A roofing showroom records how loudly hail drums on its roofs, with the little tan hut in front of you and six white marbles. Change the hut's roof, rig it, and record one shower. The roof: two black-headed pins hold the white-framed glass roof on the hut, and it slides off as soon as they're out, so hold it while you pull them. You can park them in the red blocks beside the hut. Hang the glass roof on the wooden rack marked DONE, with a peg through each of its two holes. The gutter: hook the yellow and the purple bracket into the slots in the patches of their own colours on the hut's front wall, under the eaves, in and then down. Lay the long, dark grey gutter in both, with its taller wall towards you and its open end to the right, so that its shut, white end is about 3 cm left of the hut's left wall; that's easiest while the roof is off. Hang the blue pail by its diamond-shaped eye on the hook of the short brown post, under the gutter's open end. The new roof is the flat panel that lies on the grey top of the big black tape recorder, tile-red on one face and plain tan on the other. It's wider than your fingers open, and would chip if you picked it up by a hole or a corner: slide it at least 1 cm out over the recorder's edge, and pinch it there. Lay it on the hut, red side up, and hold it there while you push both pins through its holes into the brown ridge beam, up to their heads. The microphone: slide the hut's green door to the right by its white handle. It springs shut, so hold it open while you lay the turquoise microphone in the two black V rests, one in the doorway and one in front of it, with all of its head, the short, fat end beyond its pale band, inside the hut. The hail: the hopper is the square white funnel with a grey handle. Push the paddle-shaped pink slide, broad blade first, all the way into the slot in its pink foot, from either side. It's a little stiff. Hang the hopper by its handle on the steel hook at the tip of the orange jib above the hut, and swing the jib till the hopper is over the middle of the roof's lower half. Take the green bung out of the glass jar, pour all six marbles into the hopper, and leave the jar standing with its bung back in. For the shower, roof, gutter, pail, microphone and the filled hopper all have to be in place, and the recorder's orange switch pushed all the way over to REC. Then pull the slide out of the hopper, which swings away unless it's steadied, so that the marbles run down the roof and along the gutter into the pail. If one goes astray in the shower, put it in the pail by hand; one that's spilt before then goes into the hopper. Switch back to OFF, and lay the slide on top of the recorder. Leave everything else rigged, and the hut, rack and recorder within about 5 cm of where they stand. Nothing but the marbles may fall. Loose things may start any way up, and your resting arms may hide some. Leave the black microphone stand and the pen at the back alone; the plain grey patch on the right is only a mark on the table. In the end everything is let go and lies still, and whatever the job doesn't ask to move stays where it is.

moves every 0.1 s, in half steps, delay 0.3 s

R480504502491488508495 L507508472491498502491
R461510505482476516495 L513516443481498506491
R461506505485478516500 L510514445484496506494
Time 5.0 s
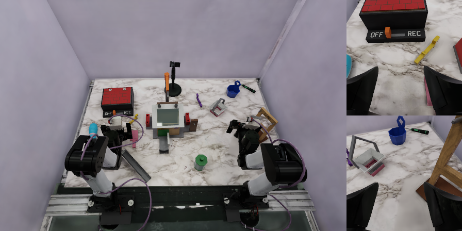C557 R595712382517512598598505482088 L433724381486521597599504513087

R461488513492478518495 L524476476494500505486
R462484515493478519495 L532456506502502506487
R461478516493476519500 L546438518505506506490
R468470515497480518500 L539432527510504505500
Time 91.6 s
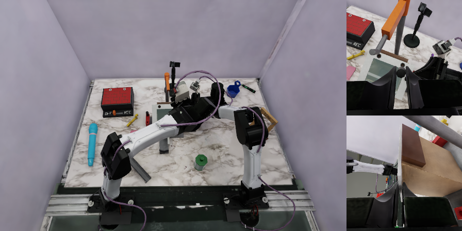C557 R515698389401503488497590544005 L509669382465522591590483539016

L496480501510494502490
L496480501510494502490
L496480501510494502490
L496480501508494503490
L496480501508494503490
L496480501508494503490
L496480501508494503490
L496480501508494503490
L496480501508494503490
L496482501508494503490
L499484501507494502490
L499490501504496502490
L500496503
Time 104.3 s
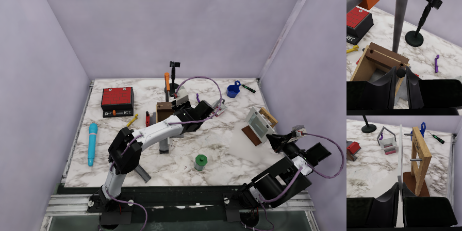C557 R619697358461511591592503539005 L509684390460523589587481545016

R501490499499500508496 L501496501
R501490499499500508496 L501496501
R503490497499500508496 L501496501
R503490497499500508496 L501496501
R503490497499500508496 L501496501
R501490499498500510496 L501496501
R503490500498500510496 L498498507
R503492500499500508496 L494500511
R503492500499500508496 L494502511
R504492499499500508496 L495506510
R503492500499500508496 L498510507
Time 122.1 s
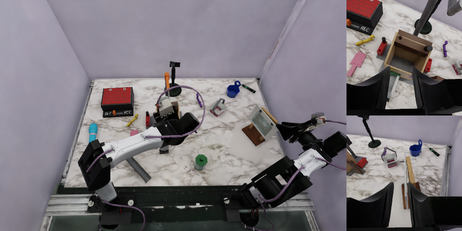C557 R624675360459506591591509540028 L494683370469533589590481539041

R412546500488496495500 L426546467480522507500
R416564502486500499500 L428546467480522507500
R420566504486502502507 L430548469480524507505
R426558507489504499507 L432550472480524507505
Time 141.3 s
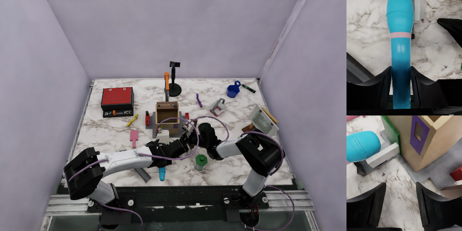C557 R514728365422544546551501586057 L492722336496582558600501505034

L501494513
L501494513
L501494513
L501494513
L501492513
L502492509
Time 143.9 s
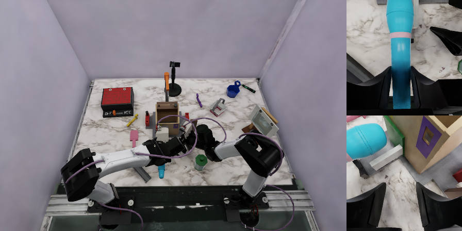C557 R511728363424544548553499585057 L491718338498580560600499505034

R482496495494512500500 L459514478491500508490
R482500497494510500500 L473518481491500508490
R478504493495506497500 L477520483493500507490
R484512490493504495500 L480520483493500507490
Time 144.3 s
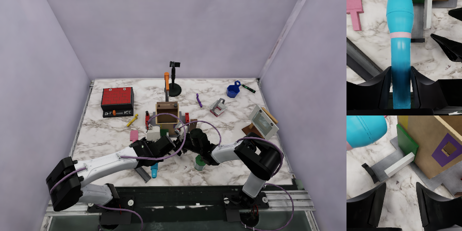C557 R506725360426543552556498583057 L483714337498579562600498506034

R491518490492504494500 L481518485493500507490
R492520491492504494500 L481518485493500507490
R489520488490504495500 L481518485494500505490
R485518489490504495500 L482518486493500504490
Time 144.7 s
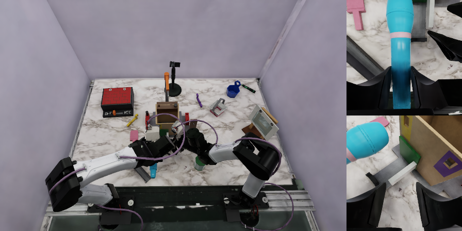C557 R502723361426541554558497582057 L483714337497579561600499506034

R485516489492504497500 L482518486493500504490
R491516490493502495500 L484518485493500504490
R498516489493502495500 L484518485493500504490
R502516490493502495500 L484518485493500504490
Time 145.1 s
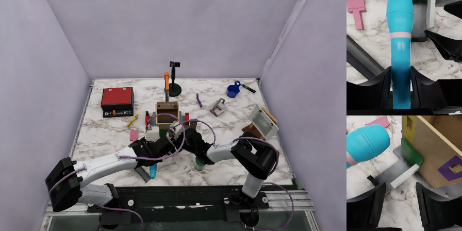C557 R499723361427542554558498581057 L482714337497579561600500506034

R502516490493502495500 L484518485493500504490
R504516489493502495500 L484518485493500504490
R504516489493502495500 L484518485493500504490
R504516489493502495500 L485516486493500504490
R504516489493502495500 L489510488
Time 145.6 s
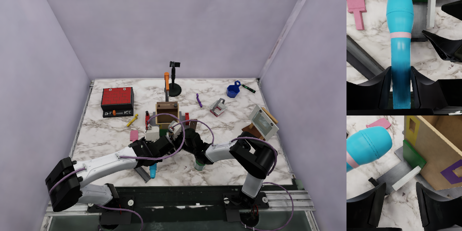C557 R498724361427542554558498581057 L482714337497579561600500506034

R504516489493502495500 L496504493
R502514490493502495500 L499500496
R503510495495502497500 L499500496
R503506497 L499500496
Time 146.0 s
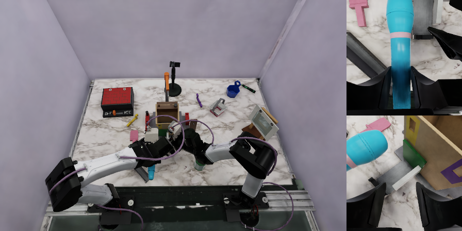C557 R498724361427542554558498581057 L480716335495581559600502506034

hold
hold
hold
hold
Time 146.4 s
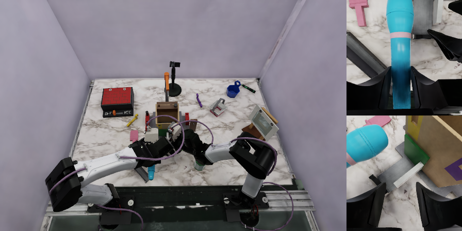C557 R499725360428545553559499581057 L480716335495581559600502506034

hold
hold
hold
hold
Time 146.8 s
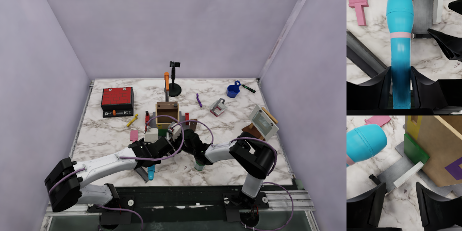C557 R499726360428545553559499581057 L480716335495581559600502505034

R492498515504498504500
R484496530507498507500
R483502539508498509500
R483502541509498508500
R492496536509498508500
R493492528509496508500
R512494511507494505500
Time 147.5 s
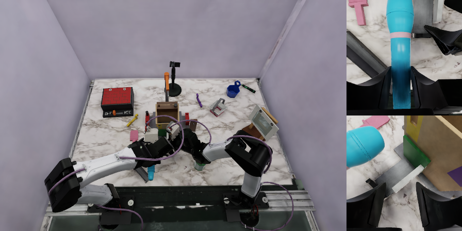C557 R497728363429545554560499580057 L480716335495581558600502505034

R530502498506492500500
R544504496504492499500
R554504492503492497500
R554494495504494499500
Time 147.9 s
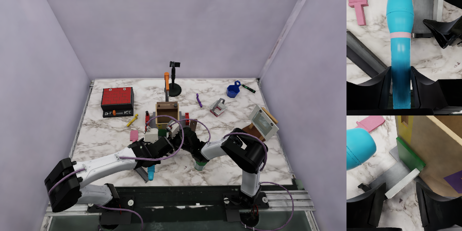C557 R497729365428544554560500580057 L480716335495581558600502505034

R557490498506496500500
R545490500506496500500
R542490503506496500500
R538488504507496499500
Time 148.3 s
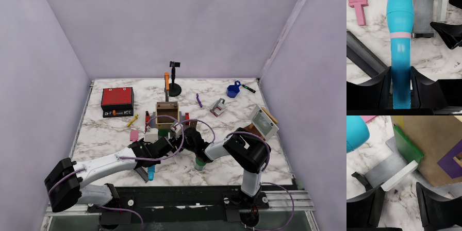C557 R502731364428546552559501581057 L480716335495581558600502505034

R541488504507498499500
R535488504508498501500
R531486508508500501500
R529482512510502502500
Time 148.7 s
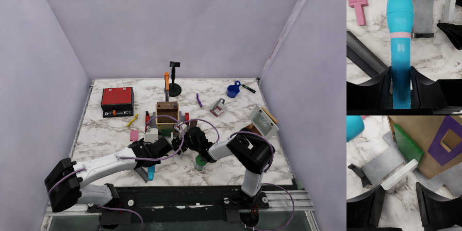C557 R506732364427546550558502582057 L480716335495581558600502505034

R530480516510502502500
R531478520510504502500
R528476520510504502500
R526476520511506501500
